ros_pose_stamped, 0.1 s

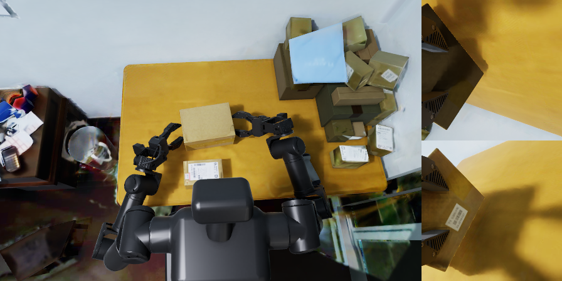R 478 -111 106, 38 69 -61, -80 -9 -59, 60. L 452 139 102, 64 -57 -51, 66 7 75, 60. Camera -11 29 1258, 34 -2 -94, -5 -100 1
right_pose: {position: {x: 0.4777, y: -0.1115, z: 0.1058}, orientation: {x: -0.735, y: 0.515, z: 0.049, w: 0.438}}
right_gripper: {position: 0.0598}
left_pose: {position: {x: 0.4519, y: 0.1395, z: 0.1019}, orientation: {x: 0.676, y: 0.546, z: 0.083, w: 0.488}}
left_gripper: {position: 0.0602}

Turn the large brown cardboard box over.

right_pose: {position: {x: 0.4692, y: -0.1010, z: 0.1362}, orientation: {x: -0.734, y: 0.491, z: 0.023, w: 0.468}}
right_gripper: {position: 0.0599}
left_pose: {position: {x: 0.4442, y: 0.1383, z: 0.1333}, orientation: {x: 0.680, y: 0.515, z: 0.107, w: 0.511}}
left_gripper: {position: 0.0601}
